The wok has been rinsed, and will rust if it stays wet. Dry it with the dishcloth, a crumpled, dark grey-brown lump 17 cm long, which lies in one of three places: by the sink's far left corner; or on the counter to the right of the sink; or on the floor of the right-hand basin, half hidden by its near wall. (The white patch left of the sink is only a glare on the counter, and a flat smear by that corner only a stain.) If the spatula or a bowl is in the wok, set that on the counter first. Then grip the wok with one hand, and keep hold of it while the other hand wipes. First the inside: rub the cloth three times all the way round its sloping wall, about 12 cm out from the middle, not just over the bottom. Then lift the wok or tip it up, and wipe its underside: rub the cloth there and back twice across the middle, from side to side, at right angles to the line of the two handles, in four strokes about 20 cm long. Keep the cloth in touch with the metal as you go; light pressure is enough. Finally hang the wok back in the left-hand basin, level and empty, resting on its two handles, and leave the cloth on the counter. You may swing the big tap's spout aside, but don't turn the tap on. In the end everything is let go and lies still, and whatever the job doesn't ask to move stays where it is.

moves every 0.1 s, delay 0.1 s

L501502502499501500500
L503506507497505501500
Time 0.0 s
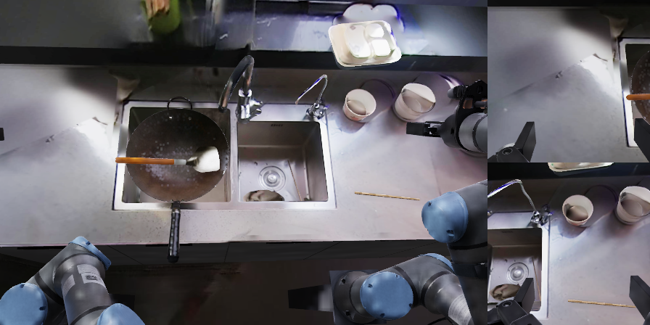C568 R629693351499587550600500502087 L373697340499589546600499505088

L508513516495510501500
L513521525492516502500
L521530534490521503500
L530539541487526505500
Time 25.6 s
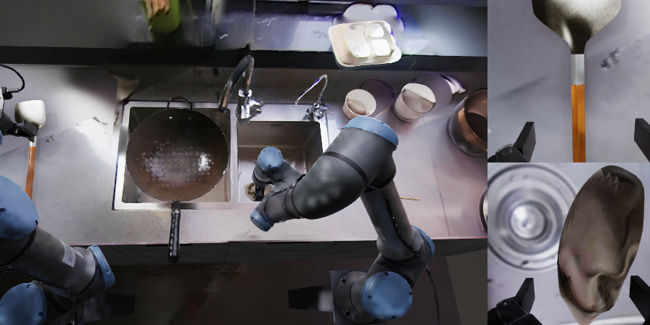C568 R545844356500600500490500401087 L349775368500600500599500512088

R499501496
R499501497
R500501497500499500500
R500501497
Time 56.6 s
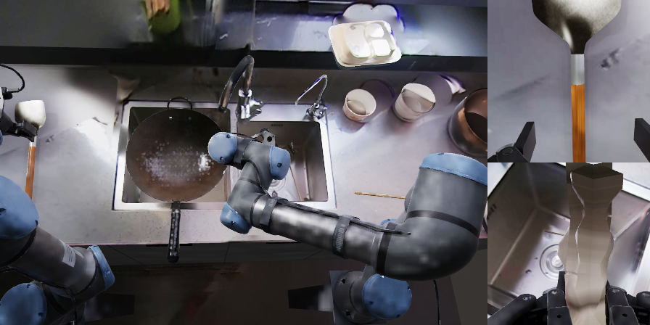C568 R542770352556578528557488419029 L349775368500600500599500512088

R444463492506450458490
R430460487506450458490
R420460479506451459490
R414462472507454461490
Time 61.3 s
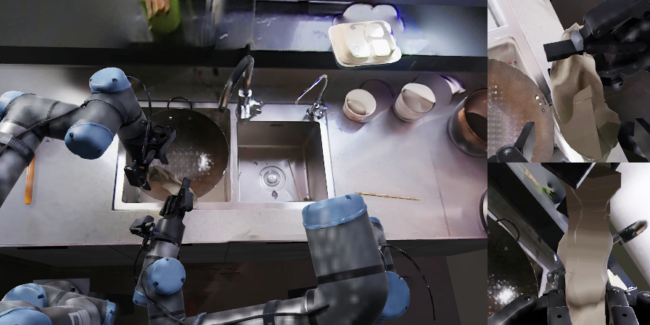C568 R481744330518512598558419499029 L465739329523590463461474412088

hold
hold
L500500500500500500460
L500500500500500500460
L500500500500500500460
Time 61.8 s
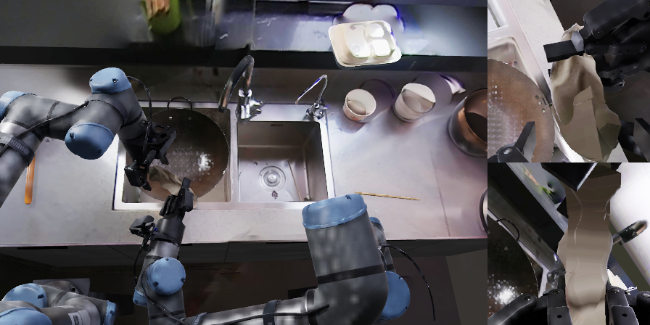C568 R481744330518512598558419499029 L465739329523590463461474412072

L500500500500500500460
L500500500500500500460
L500500500500500501460
L500500500500500501464
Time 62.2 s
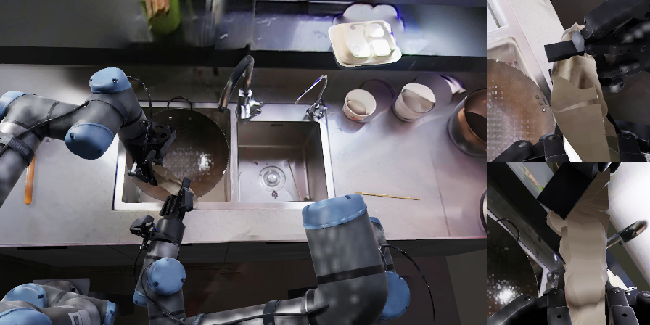C568 R481744330518512598558419499029 L465739329523590463461474412036

L500500500500500500464
L500500500500500500464
hold
hold
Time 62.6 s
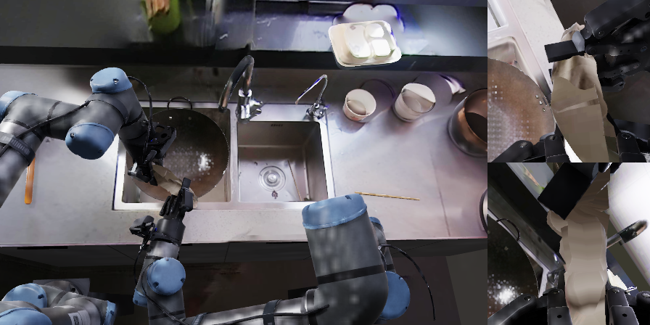C568 R481744330518512598558419499029 L465739329522590463461474412036

hold
hold
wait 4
R500500500500500500540
R500500500500500500540
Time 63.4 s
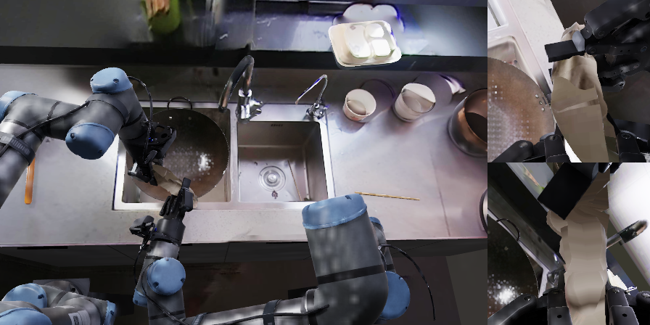C568 R481744330518512598558419499029 L465739329522590463461474412036

R500500500500500500540
R500500500500500500540
R500500501500500500537
R500500501500500500525
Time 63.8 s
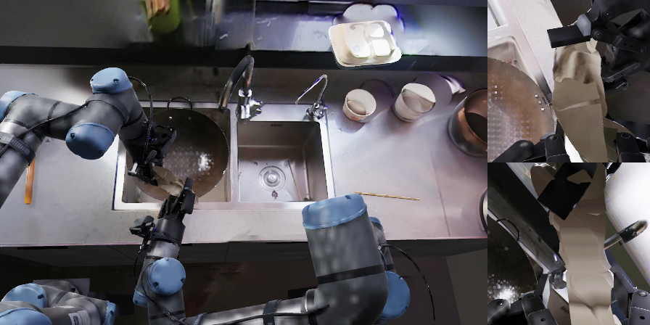C568 R481744330518512598558419499075 L465739329522590463461474412035

R500500501500500500512
hold
hold
hold
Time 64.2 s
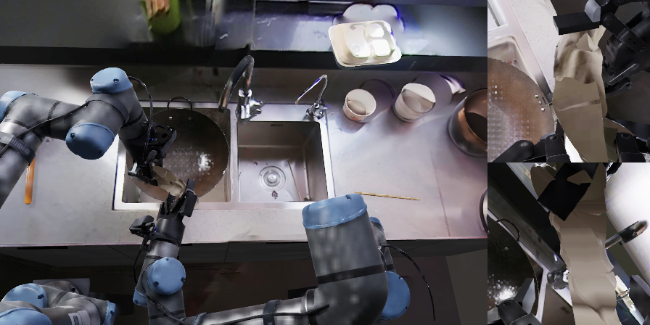C568 R481744330518512598558419499087 L465739329522590463461474412035

hold
hold
R496498481
R489494446
